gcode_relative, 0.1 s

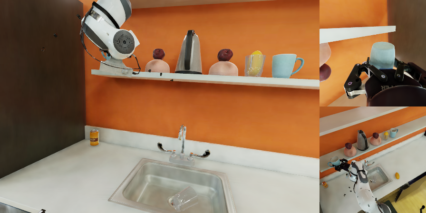R 646 102 707, 80 60 4, -60 79 13, 80. Camera -90 -349 576, 95 25 -16, 27 -96 5

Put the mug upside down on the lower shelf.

G91 G1 X11.6 Y7.9 Z1.8 A-0.1 B-0.5 C-0.7 S39.4
